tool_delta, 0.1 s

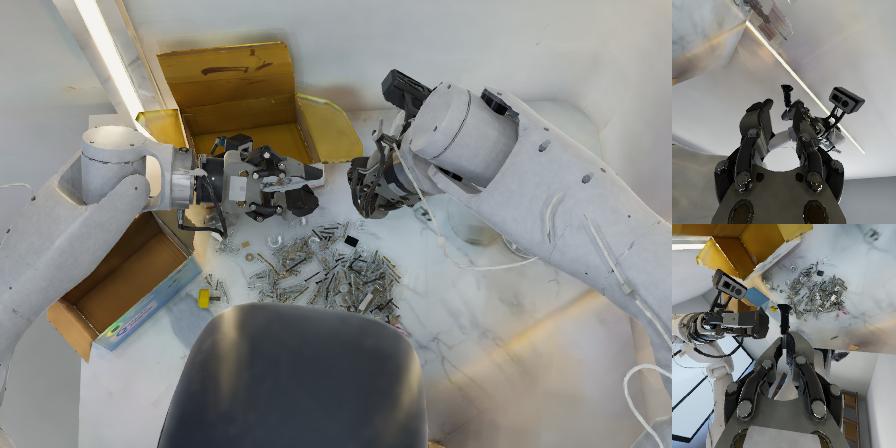R 32 973 348, -41 91 10, 86 42 -28, 4. L -30 1001 367, 98 17 -1, 13 -69 71, 25. Camera 1273, 0 95 30, 100 0 0

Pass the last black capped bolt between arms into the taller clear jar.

R518542482496499497496 L501500465500501500501
